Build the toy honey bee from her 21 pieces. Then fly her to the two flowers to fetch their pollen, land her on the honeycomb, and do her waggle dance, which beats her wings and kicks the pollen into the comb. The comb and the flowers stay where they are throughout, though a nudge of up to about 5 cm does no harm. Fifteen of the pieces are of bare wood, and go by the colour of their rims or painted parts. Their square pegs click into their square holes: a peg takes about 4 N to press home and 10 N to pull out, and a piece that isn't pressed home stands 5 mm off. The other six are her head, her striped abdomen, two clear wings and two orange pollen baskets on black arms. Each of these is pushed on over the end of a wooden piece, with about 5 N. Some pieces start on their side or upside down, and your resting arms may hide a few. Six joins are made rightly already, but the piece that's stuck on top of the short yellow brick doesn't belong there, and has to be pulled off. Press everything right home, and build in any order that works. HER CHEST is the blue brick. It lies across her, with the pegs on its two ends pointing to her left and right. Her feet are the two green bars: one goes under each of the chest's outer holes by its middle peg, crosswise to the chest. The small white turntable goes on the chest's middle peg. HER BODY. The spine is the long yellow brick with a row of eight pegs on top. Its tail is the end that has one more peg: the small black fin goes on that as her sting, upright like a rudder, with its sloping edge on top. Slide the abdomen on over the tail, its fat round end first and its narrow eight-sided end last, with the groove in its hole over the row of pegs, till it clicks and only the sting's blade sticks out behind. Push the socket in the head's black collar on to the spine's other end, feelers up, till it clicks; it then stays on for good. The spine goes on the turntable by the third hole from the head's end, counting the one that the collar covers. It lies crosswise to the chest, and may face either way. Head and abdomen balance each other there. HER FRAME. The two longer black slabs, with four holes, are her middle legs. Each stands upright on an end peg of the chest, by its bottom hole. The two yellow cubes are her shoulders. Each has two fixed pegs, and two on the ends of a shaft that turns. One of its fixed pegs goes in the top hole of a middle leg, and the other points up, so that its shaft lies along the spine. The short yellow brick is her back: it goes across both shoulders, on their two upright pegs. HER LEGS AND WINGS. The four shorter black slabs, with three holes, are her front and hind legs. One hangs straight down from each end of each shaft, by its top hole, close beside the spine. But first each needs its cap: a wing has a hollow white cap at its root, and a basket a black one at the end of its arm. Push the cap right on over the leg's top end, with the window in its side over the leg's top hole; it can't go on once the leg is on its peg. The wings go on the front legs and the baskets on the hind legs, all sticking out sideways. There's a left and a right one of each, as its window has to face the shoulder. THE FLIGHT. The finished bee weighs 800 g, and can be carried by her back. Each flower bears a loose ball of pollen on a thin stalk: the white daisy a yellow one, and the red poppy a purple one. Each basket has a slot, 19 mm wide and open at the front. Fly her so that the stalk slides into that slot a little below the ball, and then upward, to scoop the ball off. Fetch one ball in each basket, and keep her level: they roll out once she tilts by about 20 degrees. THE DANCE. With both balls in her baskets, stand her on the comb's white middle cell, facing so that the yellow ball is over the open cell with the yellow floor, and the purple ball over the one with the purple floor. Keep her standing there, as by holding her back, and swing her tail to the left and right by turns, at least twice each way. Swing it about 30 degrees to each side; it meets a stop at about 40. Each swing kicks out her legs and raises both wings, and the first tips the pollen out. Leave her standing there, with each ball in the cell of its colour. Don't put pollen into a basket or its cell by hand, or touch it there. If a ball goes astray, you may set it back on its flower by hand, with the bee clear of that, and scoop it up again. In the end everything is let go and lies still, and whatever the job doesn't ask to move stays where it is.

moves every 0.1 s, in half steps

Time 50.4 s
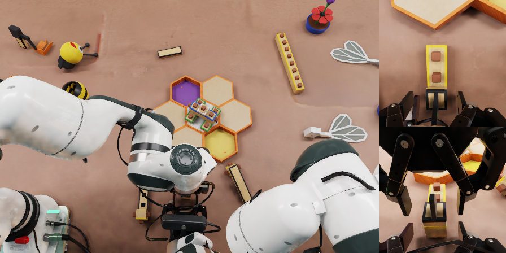C569 R494756289505552585600501494070e565633267 L494751290499600497600501493069e411602295

hold
L496498500
L496498500
L498498500
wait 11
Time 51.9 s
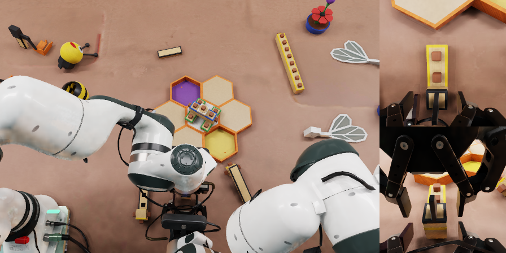C569 R494756289505552585600501494070e565633267 L494751290498600497600502493069e411602295

R500500498500500500460 L498498502502500500460
R500500498500500500460 L498498502502500500460
R500500498500500500460 L498498500502500500460
R500500498500500500460 L498498500500500500460
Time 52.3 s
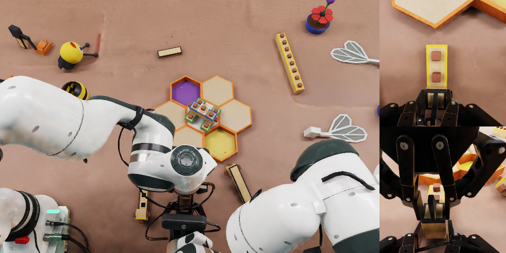C569 R493756289505552585600501494036e565633267 L494751290498600498600502493033e411602295

R500500498500500500461 L498498502500500500465
R502502500500500500468 L498498502500500500469
R502502500500500500468 L498498502500500500469
R502502500500500500468 L498498502500500500469
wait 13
R506514498 L498498500500498502490
R508528496498502498490 L496498500500494506490
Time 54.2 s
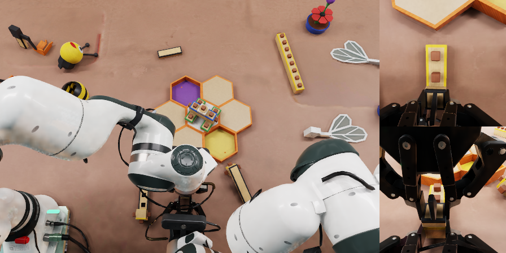C569 R493756290504552585600501494032e565633267 L494750290498600498600502494031e411602295

R510538496 L498494500498496502490
R514550496496502498490 L500492500496498498490
R516556496494502496490 L504486500500502494490
R518564496494502496490 L506480502504508490490
